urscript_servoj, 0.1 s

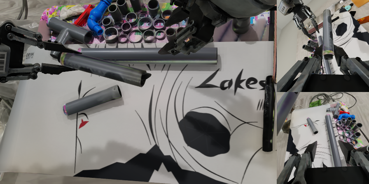R joints 53 51 -114 81 94 -9 -35, 601 -113 146, 26 64 -72, 89 -45 -8, 57. L joints -22 -58 59 -49 -47 -38 80, 585 40 202, -18 -81 -56, -71 50 -50, 25. Camera 276 -103 705, 40 10 -91, -25 -94 -22
servoj([0.9255, 0.8960, -1.9817, 1.4206, 1.6395, -0.1514, -0.6165]) # right
rq_move(112) # right
servoj([-0.3845, -1.0134, 1.0381, -0.8636, -0.8284, -0.6613, 1.4010]) # left
rq_move(193) # left

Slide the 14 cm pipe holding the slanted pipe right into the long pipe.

servoj([0.8546, 0.9452, -1.9607, 1.3534, 1.6496, -0.1100, -0.6126]) # right
rq_move(111) # right
rq_move(255) # left
